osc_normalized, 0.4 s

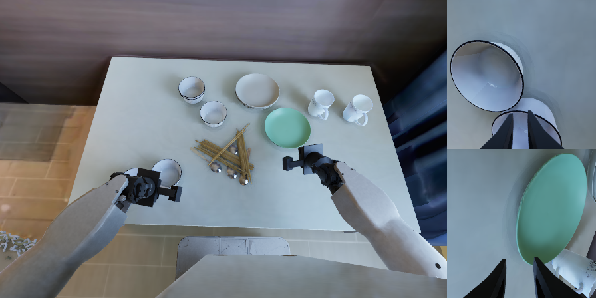R 474 -239 81, 63 11 -77, 76 12 64, 25. L 326 275 123, 24 -3 -97, -96 17 -24, 14. Base. Head 0 67. Camera 159 60 841, 39 -1 -92, 1 -100 1

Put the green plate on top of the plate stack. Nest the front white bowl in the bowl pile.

[0.021, -0.031, -0.061, -0.007, -0.009, -0.005, 0.33, -0.011, 0.009, -0.067, 0.003, 0.011, 0.006, 0.31, 0.000, 0.000, 0.000, 0.000, 0.000]
